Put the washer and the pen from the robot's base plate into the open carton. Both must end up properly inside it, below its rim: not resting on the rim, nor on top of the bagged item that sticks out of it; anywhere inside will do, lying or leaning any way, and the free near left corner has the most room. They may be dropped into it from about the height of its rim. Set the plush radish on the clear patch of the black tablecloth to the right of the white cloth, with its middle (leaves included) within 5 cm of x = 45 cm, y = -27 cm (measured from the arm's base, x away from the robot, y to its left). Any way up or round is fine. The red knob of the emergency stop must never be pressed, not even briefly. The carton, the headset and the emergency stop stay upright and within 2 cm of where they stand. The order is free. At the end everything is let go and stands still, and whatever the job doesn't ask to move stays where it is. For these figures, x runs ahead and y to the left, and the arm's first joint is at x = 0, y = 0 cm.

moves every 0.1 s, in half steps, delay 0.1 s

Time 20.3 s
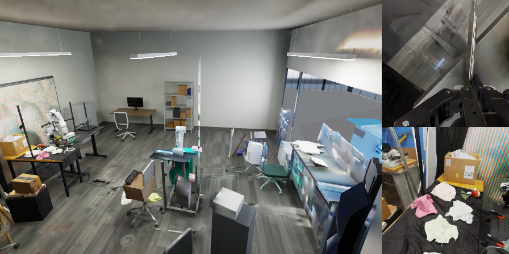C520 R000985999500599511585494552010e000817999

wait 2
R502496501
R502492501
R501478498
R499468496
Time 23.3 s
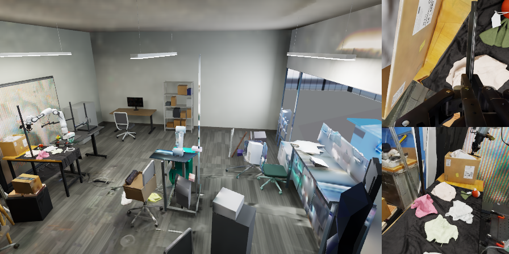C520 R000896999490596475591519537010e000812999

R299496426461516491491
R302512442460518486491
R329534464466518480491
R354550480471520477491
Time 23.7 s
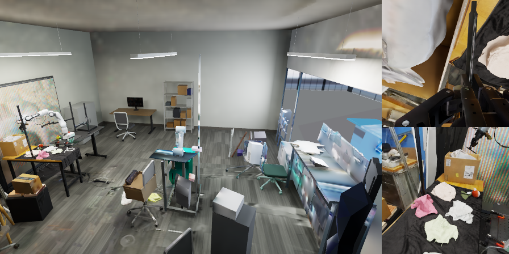C520 R000890999492589455595521524010e000820999

R399570495481520472491
R434584506490520470491
R468592509498518472491
R490594507504518474491
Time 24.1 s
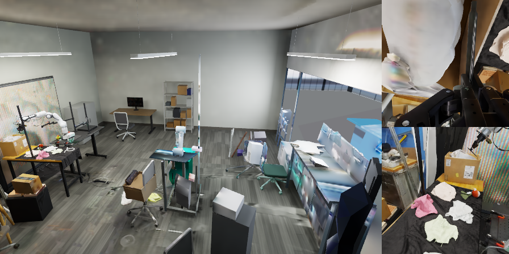C520 R000896999499584446598511514010e000829999

R498584499504516480491
R500572494504512487491
R498558493503510490491
R495546494504508493491
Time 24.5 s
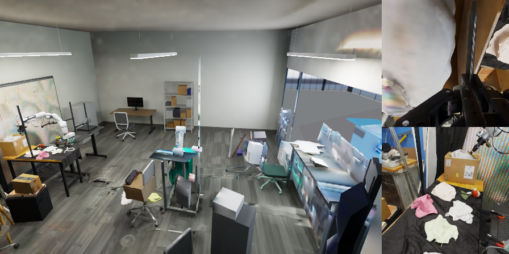C520 R000904999503584447599503510010e000832999

R493540496504508495491
R493536496504508495491
R493536496504508495491
R493536496504508495491
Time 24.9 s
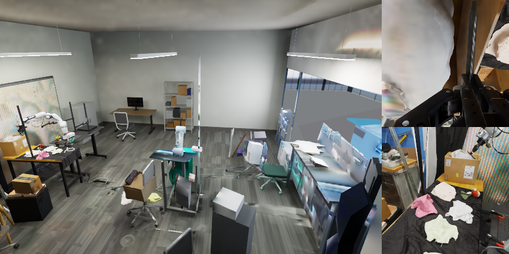C520 R000905999504584447600502510010e000832999

R491534495503506497491
R491524495
R489512495
R491502495
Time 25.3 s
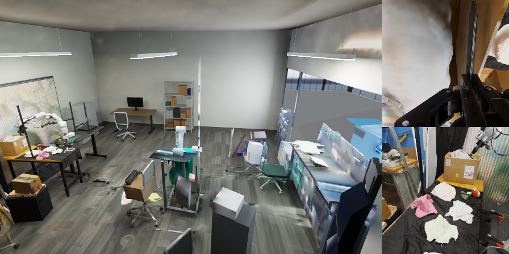C520 R000910999505585447600499507010e000834999

R492496498
R496494499
hold
hold
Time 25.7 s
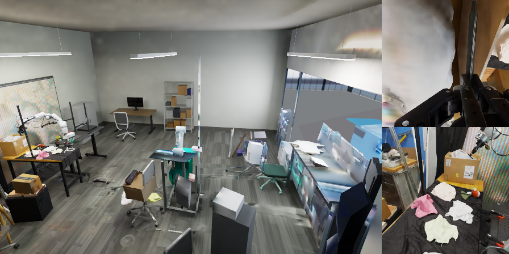C520 R000909999504585447600499506010e000834999

R499504504
R499504504
R499502504
hold
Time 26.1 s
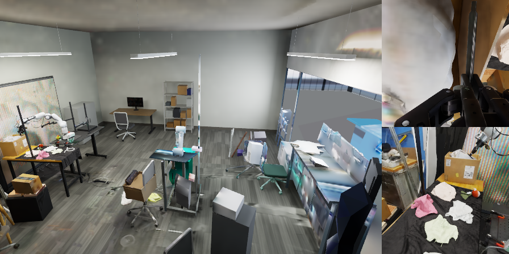C520 R000909999504585447600500507010e000834999

hold
hold
R499500502500500500524
R499500502500500500524
R500500500500500500523
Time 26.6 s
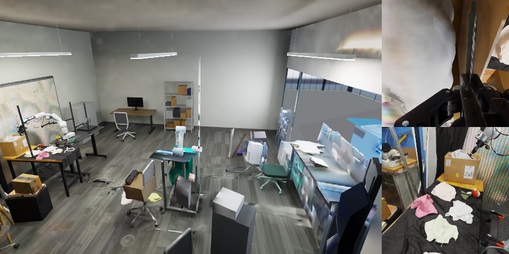C520 R000909999504585448600500507015e000834999

R500500500500500500514
R500500500500500500505
hold
hold
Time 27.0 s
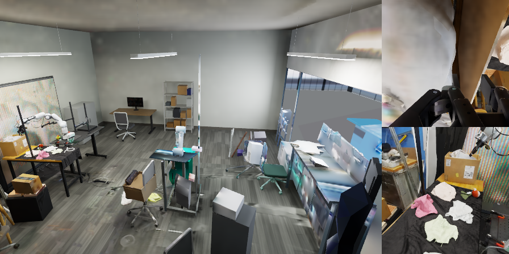C520 R000909999504585448600500507034e000834999

hold
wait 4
R508484515502498501500
R514468531
R543462559508494502500
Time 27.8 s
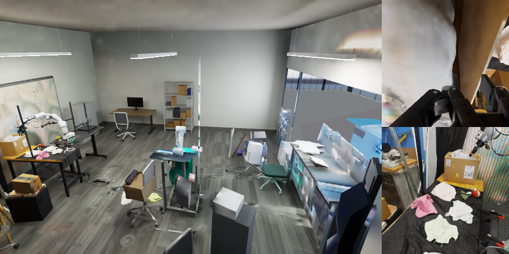C520 R000909999503585448600500506034e000833999

R571458584512492503500
R613476598517484505500
R645496603521478508500
R669534598526468512500
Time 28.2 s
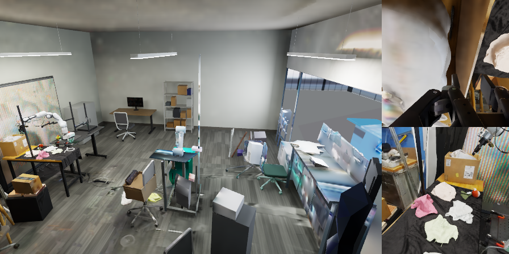C520 R000905999502588453600503509034e000827999

R682562591530464517500
R683590581532460520500
R682606575531458522500
R673614578529458521500
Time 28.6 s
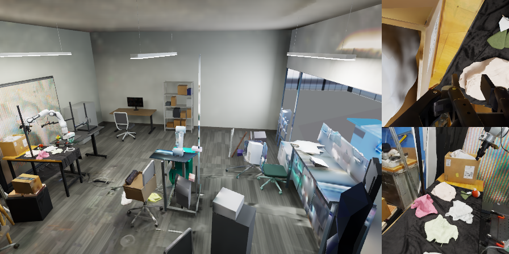C520 R000913999502594467596507526034e000817999

R664616582530460519500
R653616591527462516500
R643614596525464516500
R633612606521466513500
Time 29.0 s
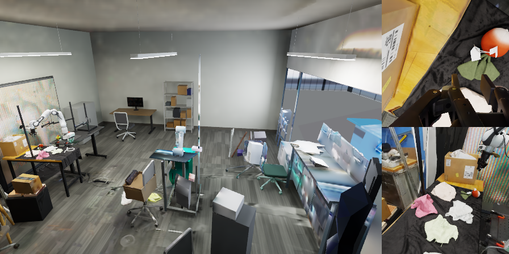C520 R000932999499598483589509545034e000812999

R627608613520468510500
R619604619517472507500
R614600623515474506500
R607596632512478503500
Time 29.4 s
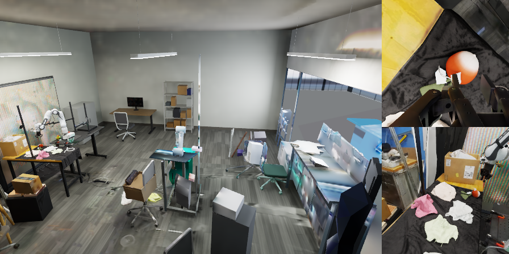C520 R000951999497600493581507558034e000811999

R601594640510480503500
R591590646508484500500
R586588648509486498500
R574584637507488498500
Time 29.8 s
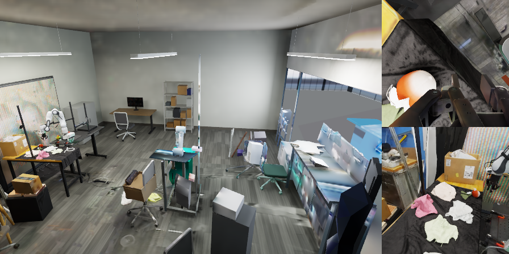C520 R000964999497600497577504564034e000811999

R566580624506490495500
R552570599503492497500
R539560580503492497500
R527546556501494496500
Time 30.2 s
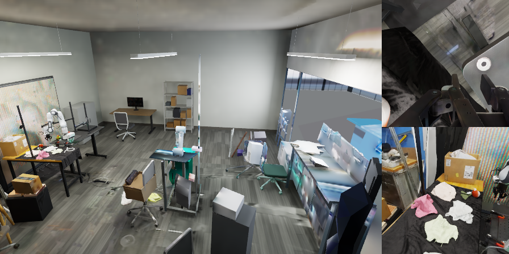C520 R000977999498600501575501567034e000813999

R522536538501494498500
R516522523
R515514513
R514506508
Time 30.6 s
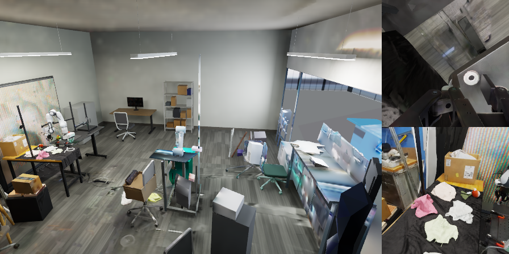C520 R000982999499600502574500567034e000816999

R512502508
R510500507
R510500507
R510500507
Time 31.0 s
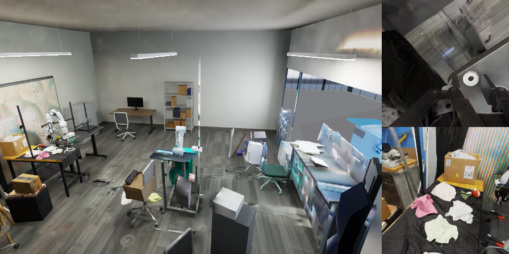C520 R000983999499600502574500568034e000816999

R511500505
R508500502
R504498499
hold
